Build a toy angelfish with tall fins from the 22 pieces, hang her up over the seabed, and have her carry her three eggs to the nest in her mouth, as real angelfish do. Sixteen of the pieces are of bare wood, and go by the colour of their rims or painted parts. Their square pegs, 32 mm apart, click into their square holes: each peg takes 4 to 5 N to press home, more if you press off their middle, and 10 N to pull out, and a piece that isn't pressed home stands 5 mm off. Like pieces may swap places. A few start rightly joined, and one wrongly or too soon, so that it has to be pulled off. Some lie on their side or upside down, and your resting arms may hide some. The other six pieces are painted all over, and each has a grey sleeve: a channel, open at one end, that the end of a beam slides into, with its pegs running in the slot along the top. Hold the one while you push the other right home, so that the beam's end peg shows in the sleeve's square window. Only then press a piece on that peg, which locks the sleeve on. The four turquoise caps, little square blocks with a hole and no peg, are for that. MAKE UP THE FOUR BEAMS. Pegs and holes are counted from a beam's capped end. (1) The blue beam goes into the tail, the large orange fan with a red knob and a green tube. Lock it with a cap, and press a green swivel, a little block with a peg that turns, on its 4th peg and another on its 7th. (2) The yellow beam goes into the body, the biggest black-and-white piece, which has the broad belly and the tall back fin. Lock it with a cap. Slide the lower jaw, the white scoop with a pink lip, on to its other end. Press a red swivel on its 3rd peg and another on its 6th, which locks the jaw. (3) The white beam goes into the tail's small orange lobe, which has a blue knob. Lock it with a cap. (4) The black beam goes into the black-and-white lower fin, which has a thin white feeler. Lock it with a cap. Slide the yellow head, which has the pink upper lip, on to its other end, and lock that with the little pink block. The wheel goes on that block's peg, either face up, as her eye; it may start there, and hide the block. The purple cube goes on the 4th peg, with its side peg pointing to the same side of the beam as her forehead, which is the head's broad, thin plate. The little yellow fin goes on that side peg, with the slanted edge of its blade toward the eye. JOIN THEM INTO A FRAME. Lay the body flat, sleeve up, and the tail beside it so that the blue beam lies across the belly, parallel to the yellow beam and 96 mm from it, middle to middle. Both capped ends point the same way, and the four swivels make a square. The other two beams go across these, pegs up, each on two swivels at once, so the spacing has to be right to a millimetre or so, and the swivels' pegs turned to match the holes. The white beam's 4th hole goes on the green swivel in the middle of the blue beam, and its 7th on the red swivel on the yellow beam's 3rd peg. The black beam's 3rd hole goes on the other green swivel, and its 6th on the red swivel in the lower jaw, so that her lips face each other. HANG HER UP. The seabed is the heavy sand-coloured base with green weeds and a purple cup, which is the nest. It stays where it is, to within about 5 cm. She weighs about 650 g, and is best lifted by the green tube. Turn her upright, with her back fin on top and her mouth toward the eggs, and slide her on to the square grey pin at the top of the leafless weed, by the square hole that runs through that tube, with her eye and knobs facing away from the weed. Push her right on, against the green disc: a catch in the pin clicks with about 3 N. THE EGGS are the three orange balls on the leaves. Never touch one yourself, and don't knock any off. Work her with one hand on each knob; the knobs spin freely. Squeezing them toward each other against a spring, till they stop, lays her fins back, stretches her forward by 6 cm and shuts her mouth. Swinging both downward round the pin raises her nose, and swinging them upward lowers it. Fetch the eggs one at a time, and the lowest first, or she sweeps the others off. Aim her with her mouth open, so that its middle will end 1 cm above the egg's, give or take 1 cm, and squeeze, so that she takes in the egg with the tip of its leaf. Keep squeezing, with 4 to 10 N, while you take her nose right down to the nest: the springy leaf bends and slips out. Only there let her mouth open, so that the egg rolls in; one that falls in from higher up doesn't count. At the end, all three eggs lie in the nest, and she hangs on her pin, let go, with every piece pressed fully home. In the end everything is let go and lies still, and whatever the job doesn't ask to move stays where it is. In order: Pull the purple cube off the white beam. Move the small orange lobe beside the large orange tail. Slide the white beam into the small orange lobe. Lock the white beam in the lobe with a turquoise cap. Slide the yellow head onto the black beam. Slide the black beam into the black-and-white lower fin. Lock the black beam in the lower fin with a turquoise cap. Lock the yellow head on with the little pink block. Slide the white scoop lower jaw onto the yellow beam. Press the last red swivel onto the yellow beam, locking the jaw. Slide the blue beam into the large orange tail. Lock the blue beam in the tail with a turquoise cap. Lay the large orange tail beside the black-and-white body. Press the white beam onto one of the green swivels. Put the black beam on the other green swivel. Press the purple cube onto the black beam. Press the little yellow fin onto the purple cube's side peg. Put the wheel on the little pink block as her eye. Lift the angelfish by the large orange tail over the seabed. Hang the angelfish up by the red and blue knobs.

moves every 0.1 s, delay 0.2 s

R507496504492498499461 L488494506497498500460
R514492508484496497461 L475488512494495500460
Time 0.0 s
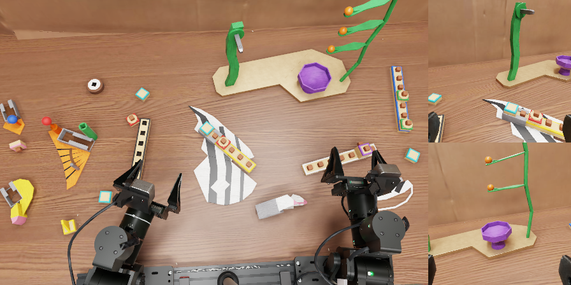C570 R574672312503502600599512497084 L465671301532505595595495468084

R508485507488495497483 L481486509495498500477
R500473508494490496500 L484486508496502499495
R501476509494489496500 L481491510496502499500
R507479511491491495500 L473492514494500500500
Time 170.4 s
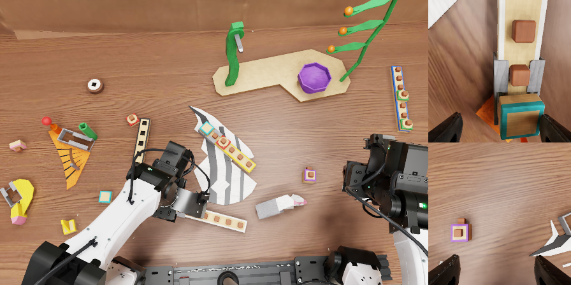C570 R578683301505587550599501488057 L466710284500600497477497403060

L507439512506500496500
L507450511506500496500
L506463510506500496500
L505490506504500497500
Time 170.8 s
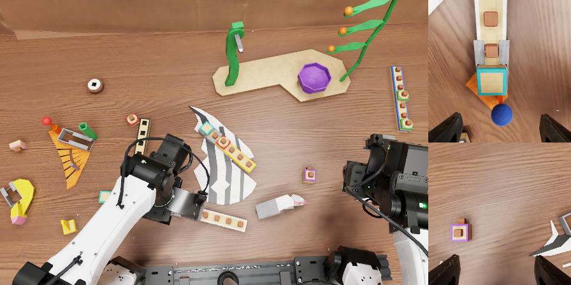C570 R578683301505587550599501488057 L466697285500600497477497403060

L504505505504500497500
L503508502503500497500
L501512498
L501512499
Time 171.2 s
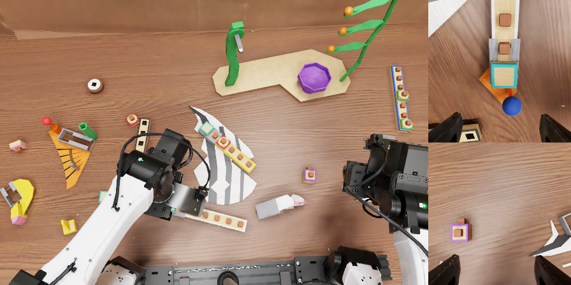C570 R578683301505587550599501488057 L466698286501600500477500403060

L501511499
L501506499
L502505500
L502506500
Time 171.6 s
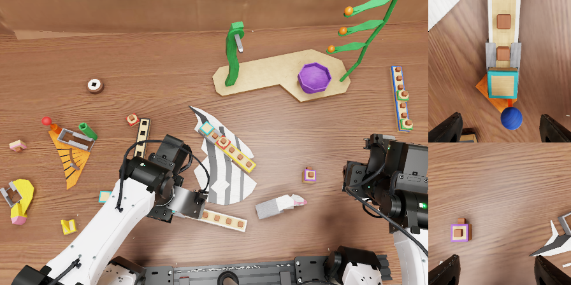C570 R578683301505587550599501488057 L466702286502600501477501403060

L502507499
L502507499
L502507500
L501506500
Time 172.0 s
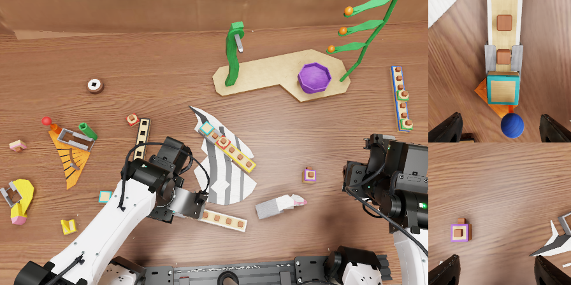C570 R578683301505587550599501488057 L466704286502600501477501403060

L501503499
hold
L502499500
L502498501
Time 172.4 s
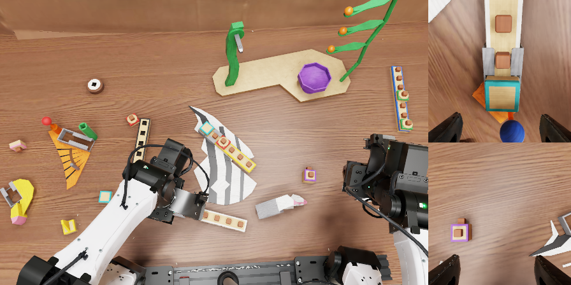C570 R578683301505587550599501488057 L466706285502600500477501403060

L502498501
L502498500
L502498500
L502498501
L502498501
L502498500
L502498500
L502498501
L502498501
L502506500500500499500
L502511500
L501514498498499500500
L500511498
L501508499
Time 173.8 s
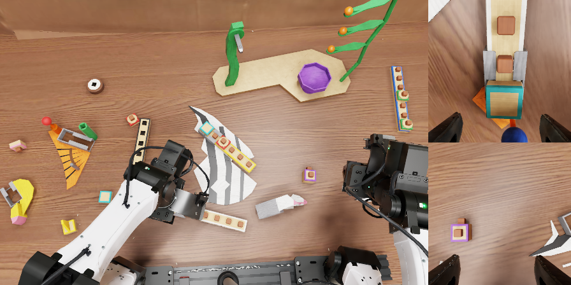C570 R578683301505587550599501488057 L466710286502600500477501403060

L501507499
L501507500
L501505500
L501504500
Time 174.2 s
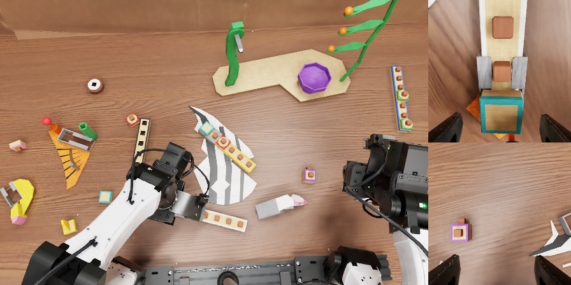C570 R578683301505587550599501488057 L466713285502600499477500403060

L501503501
L501503500
hold
hold
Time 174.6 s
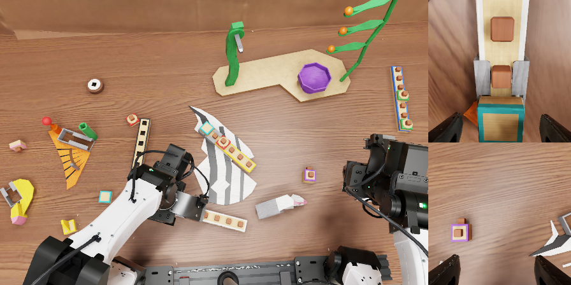C570 R578683301505587550599501488057 L466715285502600499477500403060

L502499501
L502499501
L502499501
L501499501
L501499501
L501499501
L502499501
L502499501
L502499501
L501499501
L501498501
L501499501
L502499501500500499460
L502499501500500499460
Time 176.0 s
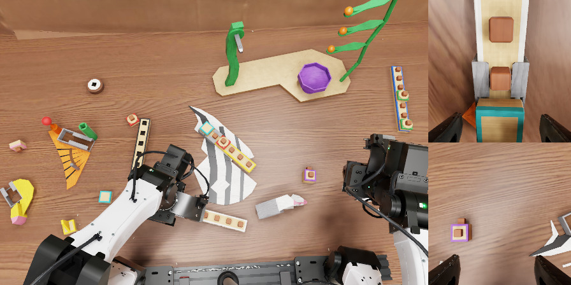C570 R578683301505587550599501488057 L466715285501600499477500403050

L502498501500500499461
L502498501500500500471
L502498501501500500471
L501498501501500499471
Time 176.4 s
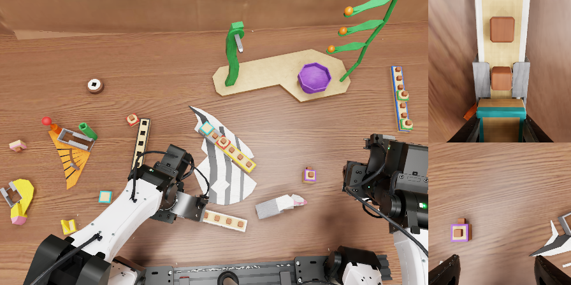C570 R578683301505587550599501488057 L466715285502600499477500403031

L501498501
L501498501
L501498501
L501498501
L501498501
L501498501
L501498501
L502498501
L501499501
hold
L499499501
L498498501
L497498502
L496497502
L496498502
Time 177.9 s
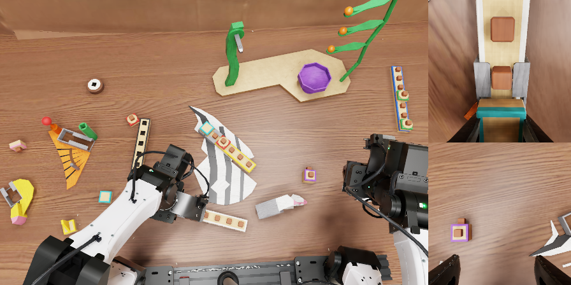C570 R578683301505587550599501488057 L466715285503600500477500403031

L496498502
L497498501
L497498501
L497498501
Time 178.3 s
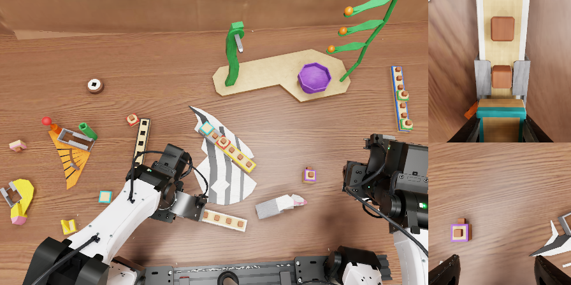C570 R578683301505587550599501488057 L466715286503600500477500403031

L497499501
L497499501
L497499501
L497499501
L497499501
L497499501
L497499501
L497499501
L498499501
L499499502
L499499502
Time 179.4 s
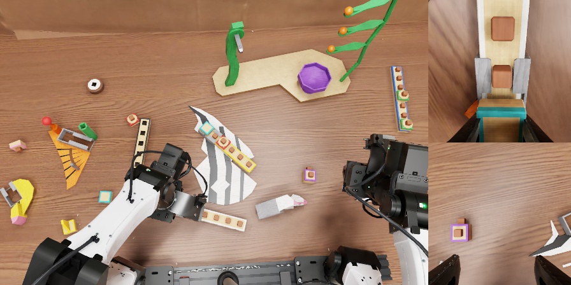C570 R578683301505587550599501488057 L466715286503600500477501403031

L499499501
L499499501
L499499501
L499499501
L499499502
L499499502
hold
L496508497499500502490
L493516493497500503490
L492517490496500504490
L489517488495500506490
L486518484493500507490
L487518484493500507490
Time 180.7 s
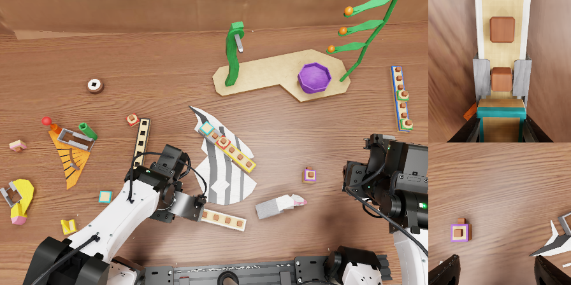C570 R578683301505587550599501488057 L466716286503600500477501403031

L488518484493500506490
L488517485493500506490
L488517485494500506490
L491514488495500505490
L495510492496500503490
L498507495497500502490
L500504497498500500490
L500504497
L499504497
L499504497
L499504497
L499504497
L499504497
L499504498
L499504498
L499504497
L499504497
L499504497
L499504497
L499504497
L499503498498500499490
L500502499498500498490
L500501499499500496490
L500499500499500495490
L500499500499501496490
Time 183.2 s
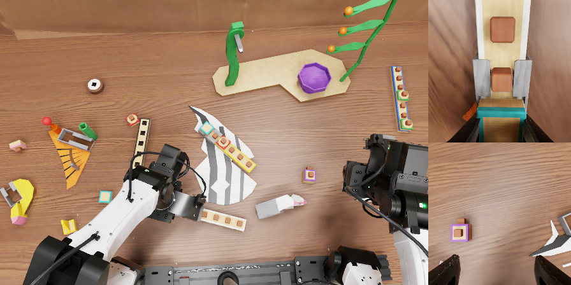C570 R578683301505587550599501488057 L466716286505600499477501403031

hold
hold
hold
hold
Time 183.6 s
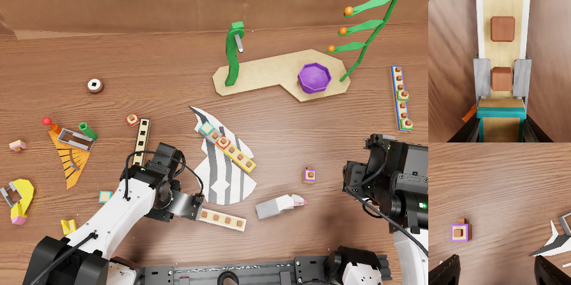C570 R578683301505587550599501488057 L465716286508600498477500403031

L496508495499500502490
L492516490496500504490
L492515490496500504490
L489517486494500506490
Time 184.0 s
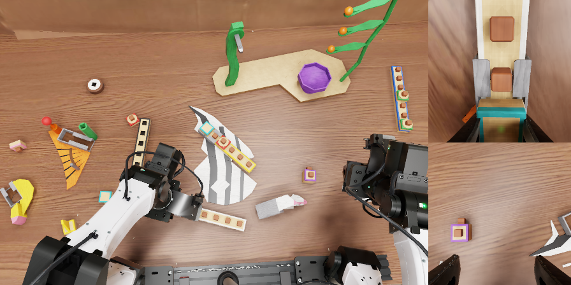C570 R578683301505587550599501488057 L465717286509600499477501403031

L486520483493500508490
L487518485494500507490
L488517485494500506490
L488517485494500506490
L488517485494500506490
L488517485494500506490
L488517485494500506490
L492513489496500505490
L495508494497500503490
L498504498499500501490
L501501501500500500490
L500503499
L500503499
L500504499
L500504499
L499503499
L499503499
L500504499
L500503499
L499504499
L500504499
L500503499
L499504499
L499504499
L500503499499500501528
L500503499499500501528
L499504499499500501523
L499503497
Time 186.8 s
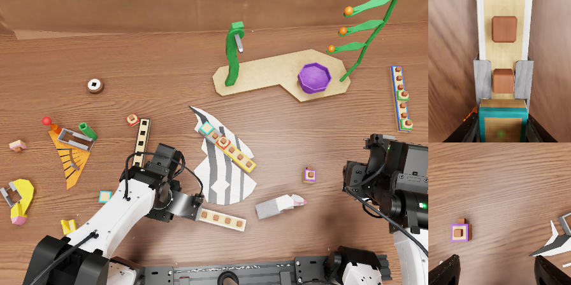C570 R578683301505587550599501488057 L466717286509600500477502403056

hold
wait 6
L501480505502498499500
L502460511505496498500
L504453519510490494500
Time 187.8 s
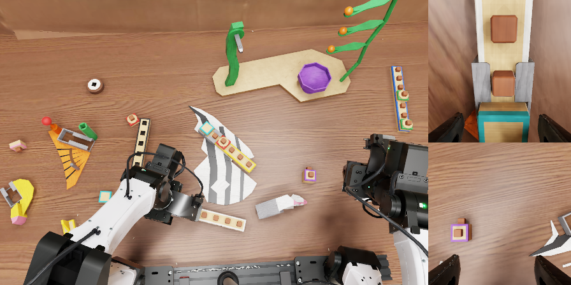C570 R578683301505587550599501488057 L465716284507600495477497403057

L505456524513483490500
L500467517509478489500
L499472514507477488500
L498475517507476487500
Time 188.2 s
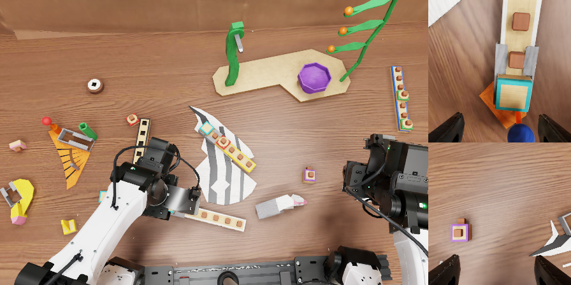C570 R578683301505587550599501488057 L464706289513599506492508401057

L497476520507476487500
L496479522507476487500
L496481524507477487500
L496484527508477487500
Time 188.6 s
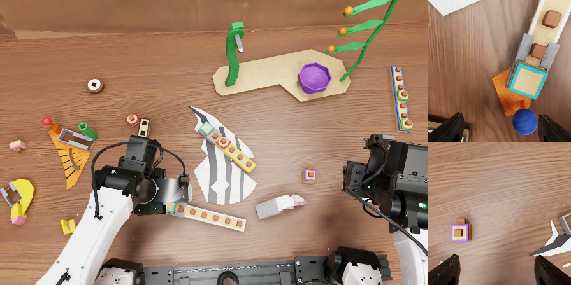C570 R578683301505587550599501488057 L460702292518597514518511402057

L495486527509477487500
L494487527509477487500
L493489525508477487500
L493492523507476487500
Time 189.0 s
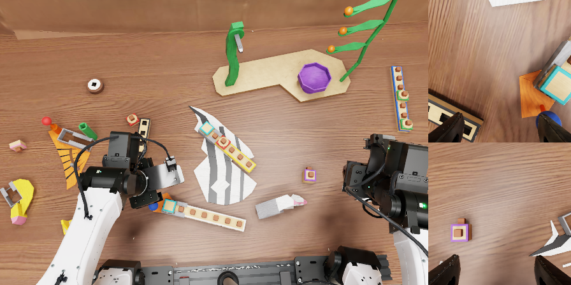C570 R578683301505587550599501488057 L457700300522594526539516409057

L493494521506476486500
L493495521505476486500
L493496521505476486500
L493498521504476486500
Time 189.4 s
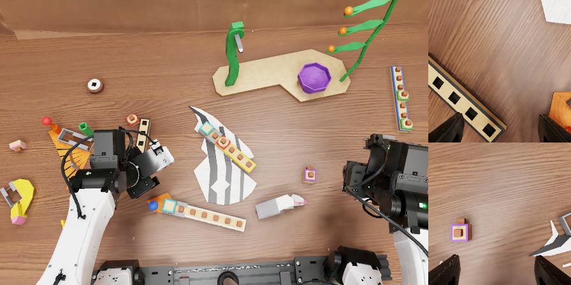C570 R578683301505587550599501488057 L453698310523587543563520425057

L492500520503476486500
L491500520503476486500
L490500520504476486500
L489500520504476486500
